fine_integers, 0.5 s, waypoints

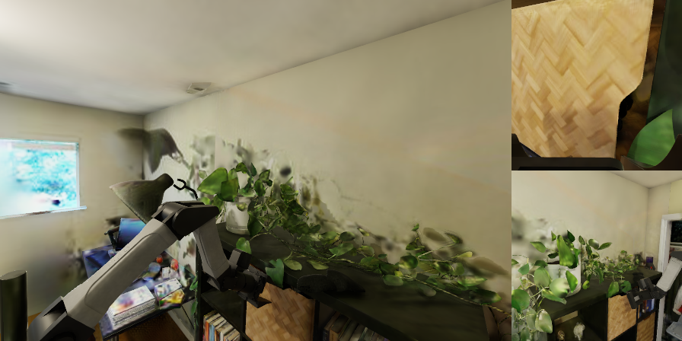R 579 -18 -73, 85 -1 -52, 52 0 85, 55. Camera 8 -454 417, 72 69 -6, 69 -72 4
57941,-1827,-7309,16013,15956,8907,5502

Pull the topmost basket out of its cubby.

60542,-1472,-7165,16265,16198,8680,5524
